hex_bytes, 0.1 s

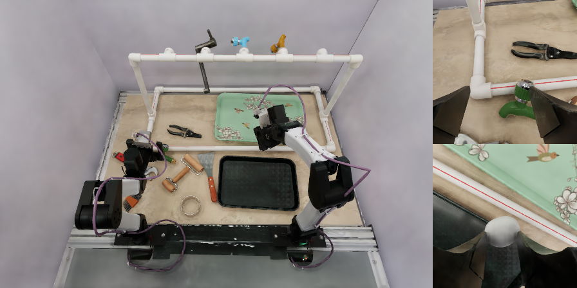R 196 895 528, -23 87 44, 88 0 47, 42. L -304 902 534, 8 25 97, 99 4 -9, 90. Camera 998, -2 86 51, 100 2 0

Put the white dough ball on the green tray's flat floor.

85383483D8057F7809A81800800800800800800000
